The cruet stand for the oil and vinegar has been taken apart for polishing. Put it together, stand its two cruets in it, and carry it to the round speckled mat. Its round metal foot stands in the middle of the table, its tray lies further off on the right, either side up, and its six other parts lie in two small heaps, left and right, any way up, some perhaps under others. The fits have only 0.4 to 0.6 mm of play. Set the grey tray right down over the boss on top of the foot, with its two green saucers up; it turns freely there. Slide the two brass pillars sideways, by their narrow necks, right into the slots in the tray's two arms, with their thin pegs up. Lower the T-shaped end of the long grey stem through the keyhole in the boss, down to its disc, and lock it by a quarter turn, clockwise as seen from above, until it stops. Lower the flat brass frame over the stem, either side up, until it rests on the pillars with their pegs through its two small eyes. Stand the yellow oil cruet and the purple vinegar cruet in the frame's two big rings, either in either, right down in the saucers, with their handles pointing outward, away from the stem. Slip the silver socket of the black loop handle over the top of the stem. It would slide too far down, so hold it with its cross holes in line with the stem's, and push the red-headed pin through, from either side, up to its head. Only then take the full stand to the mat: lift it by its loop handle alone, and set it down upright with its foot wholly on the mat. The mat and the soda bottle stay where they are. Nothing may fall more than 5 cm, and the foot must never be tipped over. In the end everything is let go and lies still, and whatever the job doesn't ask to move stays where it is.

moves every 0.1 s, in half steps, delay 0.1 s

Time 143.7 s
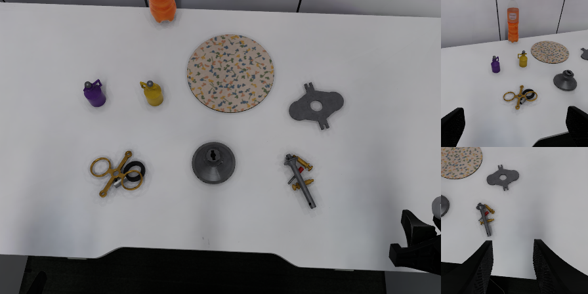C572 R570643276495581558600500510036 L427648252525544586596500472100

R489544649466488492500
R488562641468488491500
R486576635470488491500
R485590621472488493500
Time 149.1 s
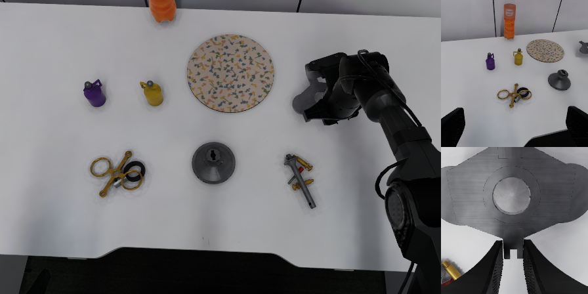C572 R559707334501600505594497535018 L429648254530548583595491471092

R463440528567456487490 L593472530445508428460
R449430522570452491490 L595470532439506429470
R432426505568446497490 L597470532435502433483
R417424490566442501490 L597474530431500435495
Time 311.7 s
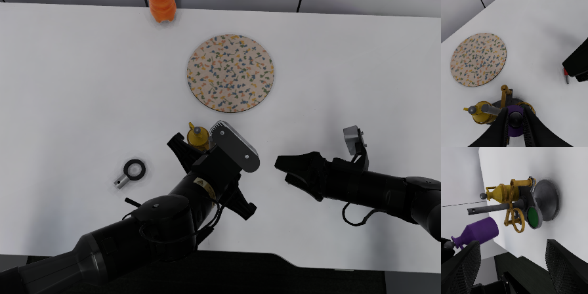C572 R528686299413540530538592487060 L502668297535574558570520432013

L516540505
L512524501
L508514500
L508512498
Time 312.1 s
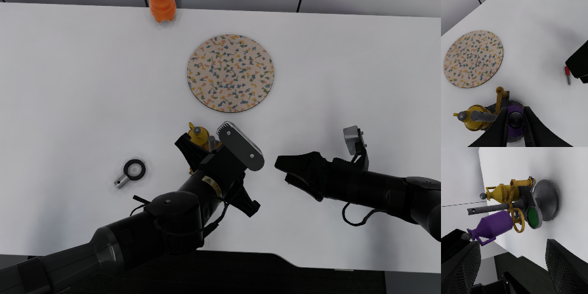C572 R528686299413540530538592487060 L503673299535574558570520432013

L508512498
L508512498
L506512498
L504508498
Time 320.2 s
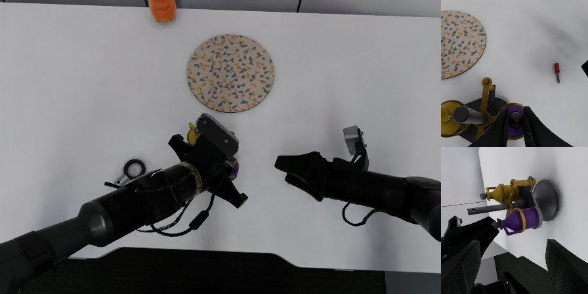C572 R528686299413540530538592487060 L502685301550575544571495429013

L500502502498500506490
L498502504496498506490
L498502506494498506490
L496504504492498504490
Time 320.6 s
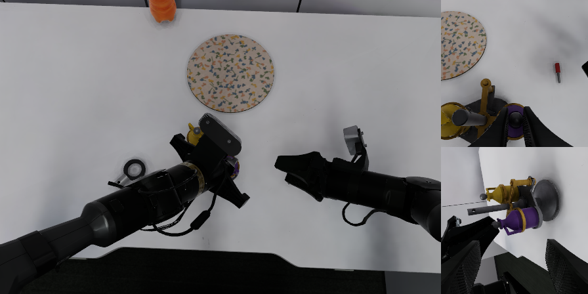C572 R528686299413540530538592487060 L502685301548576544571496429013

L496504504492500502490
L494504504490498500490
L494504504492498498490
L494504504492498496490
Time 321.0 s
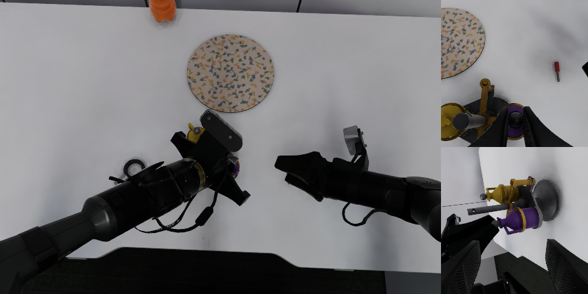C572 R528686299413540530538592487060 L502685302548577542570494429013

L492504502494498494490
L494502502496498494490
L494504500498498494490
L492504498500498494490
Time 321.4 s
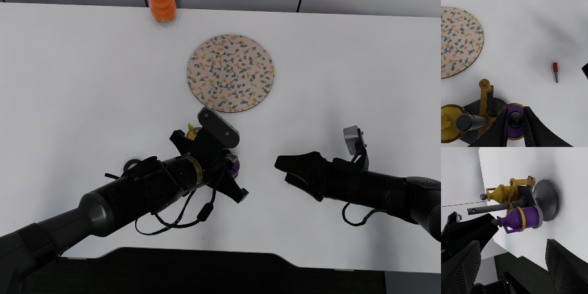C572 R528686299413540530538592487060 L502685302550577540570491429013

L494504496502498494490
L494502496502498494490
L496504496502496496490
L496504494504496498490
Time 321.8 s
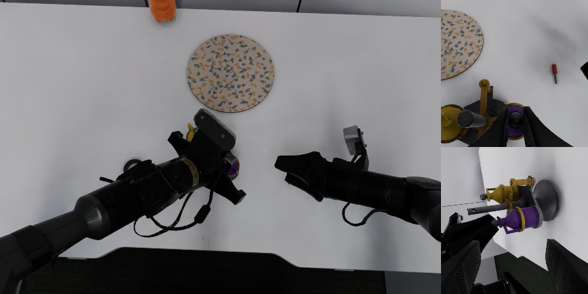C572 R528686299413540530538592487060 L502685302553574541569491428013

L498504494504496500490
L498504492506498502490
L500504494
L500504496502500506490
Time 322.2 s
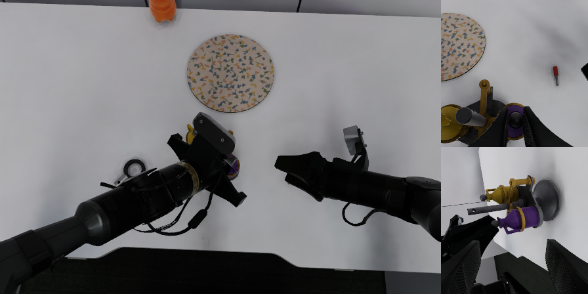C572 R528686299413540530538592487060 L502685301552573545570493429013

L498504498500500508490
L500504498500500510490
L498504500498498506490
L496504502494498504490
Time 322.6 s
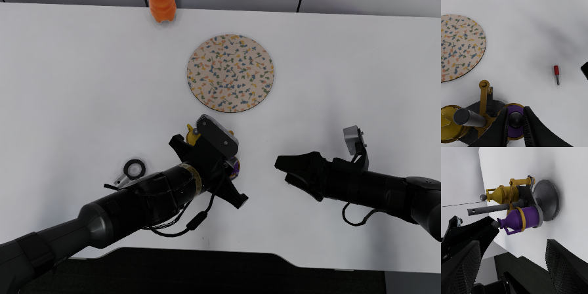C572 R528686299413540530538592487060 L502685301551573545570495429013

L494504502492498502490
L494504504492500500490
L494504502494498500490
L494504502
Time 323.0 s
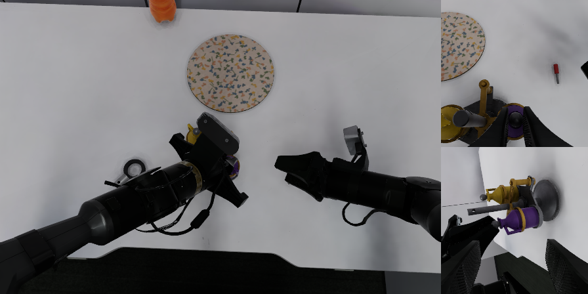C572 R528686299413540530538592487060 L502685301551574543570494429013

L496504502
L496502502
L496504502
L496502500
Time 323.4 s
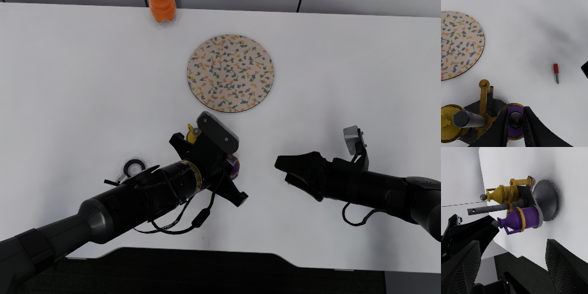C572 R528686299413540530538592487060 L502685302551575543570494429013

L496502500
L496502500
L496502500
L496502500
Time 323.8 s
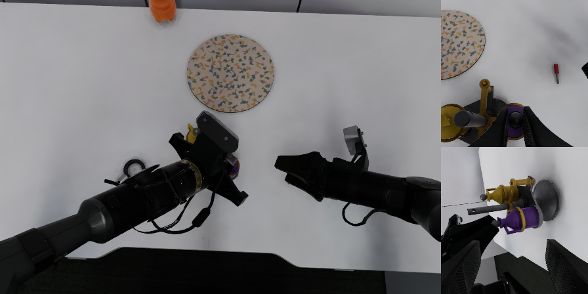C572 R528686299413540530538592487060 L502685302550575543570493429013

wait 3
L498502500
L500500500
L500500500498500500514
L500500500498500500514
L500500500500500500510
L506494502
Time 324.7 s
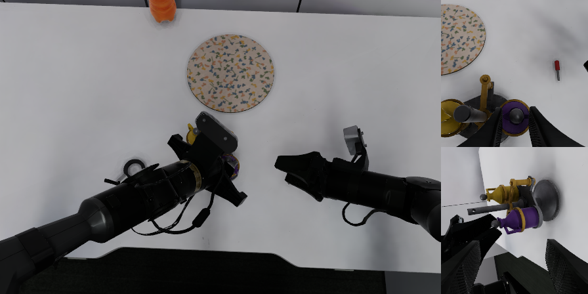C572 R528686299413540530538592487060 L501686301549577542571493430024

L506492504
L506494502
L506494502
L506494502
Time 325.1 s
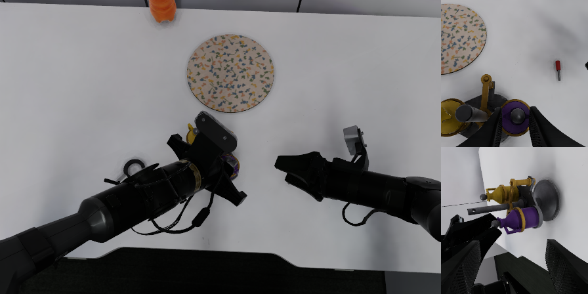C572 R528686299413540530538592487060 L501686301549576542571492430025

L491476488
L477456475
L459444484502502510500
L448442498503504520500
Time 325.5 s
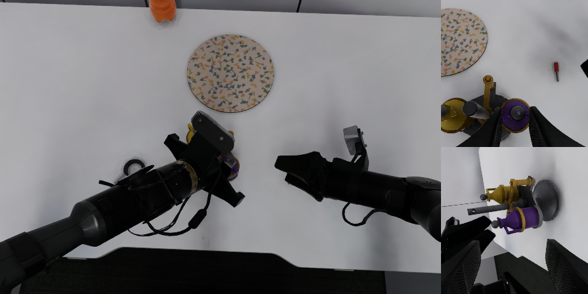C572 R528686299413540530538592487060 L499682300550575543571493430025

L419482526496512544539
L394516547491516564539
L372550546479524575524
L365578532469530577505
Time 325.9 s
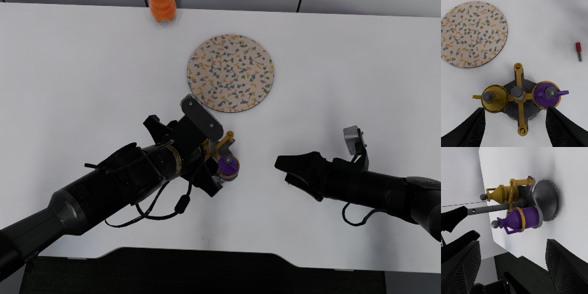C572 R528686299413540530538592487060 L487678306533586540566510425061

L364594510457536570500
L368598496449536564500
L383594479446534550500
L397590471448530540500
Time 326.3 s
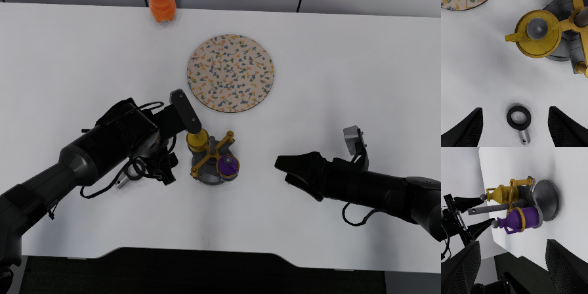C572 R528686299413540530538592487060 L465692310501599516545514412063

L426574467457524526500
L449562468467516517500
L473534475478508509500
L487516481486502503500
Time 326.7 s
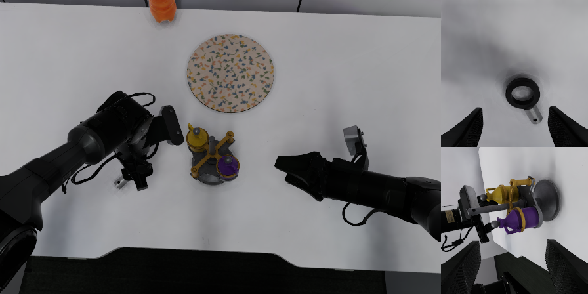C572 R528686299413540530538592487060 L453704308487599497532501405063

L493506484490500500500
L495502484492500500500
L495502484492500502500
L495502486494500502500
